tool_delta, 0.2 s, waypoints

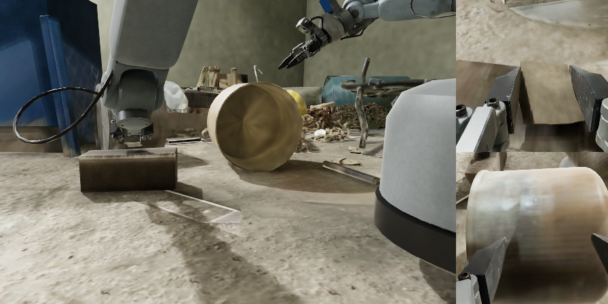R 174 -40 1083, -78 61 -16, -20 0 98, 71. L -239 149 838, -27 44 86, 96 0 30, 39. Camera 264, 0 21 98, 100 0 0

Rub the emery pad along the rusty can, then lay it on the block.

R500500500500500500499 L490497502500499500493
